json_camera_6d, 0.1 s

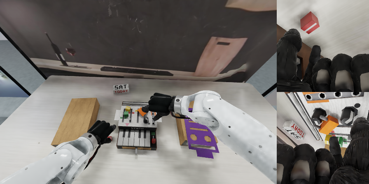R 61 106 537, -30 75 59, 67 60 -43, 36, tips -10 -118 185, -12 -170 185, -4 -125 121, 9 -128 111, 20 -126 100. L -143 219 568, 38 62 68, -2 -73 68, 32, tips 0 120 187, -4 168 185, 1 124 124, 13 124 111, 23 124 101. Camera 613, -1 -67 -74
{"right": {"position": [0.061, 0.106, 0.537], "rotation": [0.679, -0.263, 0.685, 0.670, 0.603, -0.433], "gripper": 0.036, "thumb": [-0.010, -0.118, 0.185], "index": [-0.012, -0.170, 0.185], "middle": [-0.004, -0.125, 0.121], "ring": [0.009, -0.128, 0.111], "little": [0.020, -0.126, 0.100]}, "left": {"position": [-0.143, 0.219, 0.568], "rotation": [-0.924, 0.272, 0.269, -0.017, -0.732, 0.681], "gripper": 0.032, "thumb": [0.000, 0.120, 0.187], "index": [-0.004, 0.168, 0.185], "middle": [0.001, 0.124, 0.124], "ring": [0.013, 0.124, 0.111], "little": [0.023, 0.124, 0.101]}}

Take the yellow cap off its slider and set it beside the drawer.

{"right": {"position": [0.010, 0.082, 0.557], "rotation": [0.549, -0.449, 0.705, 0.815, 0.473, -0.334], "gripper": 0.040, "thumb": [-0.009, -0.119, 0.185], "index": [-0.012, -0.169, 0.185], "middle": [-0.004, -0.125, 0.121], "ring": [0.009, -0.128, 0.111], "little": [0.020, -0.126, 0.100]}, "left": {"position": [-0.143, 0.219, 0.568], "rotation": [-0.924, 0.271, 0.271, -0.016, -0.732, 0.681], "gripper": 0.035, "thumb": [0.000, 0.120, 0.187], "index": [-0.004, 0.168, 0.185], "middle": [0.001, 0.124, 0.124], "ring": [0.013, 0.124, 0.111], "little": [0.023, 0.124, 0.101]}}
